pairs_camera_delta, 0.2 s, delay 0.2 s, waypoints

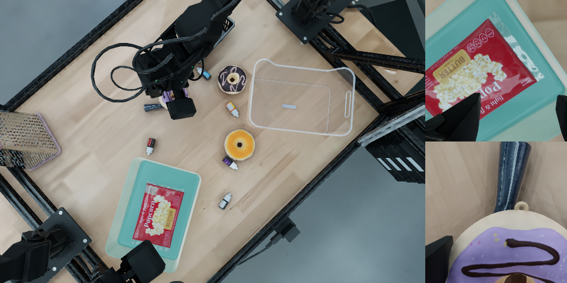R -123 -122 672, -38 33 86, -33 -92 21, 70. L -169 259 505, 8 10 99, -80 60 0, 41. Camera 699, 1 -8 -100

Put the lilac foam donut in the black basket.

R: position x=+0 y=-2 z=-18 rotation rx=+0.1 ry=-0.1 rz=-0.2 grip=-40 | L: position x=+0 y=+1 z=+0 rotation rx=-0.2 ry=-0.2 rz=+0.0 grip=+1
